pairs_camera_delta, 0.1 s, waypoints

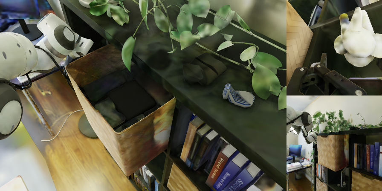R -163 -95 990, 58 53 62, -17 -66 73, 87. Camera 778, 0 -65 -76

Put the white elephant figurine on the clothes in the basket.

position x=+7 y=-6 z=+16 rotation rx=+1.5 ry=+0.6 rz=-0.6 grip=+1
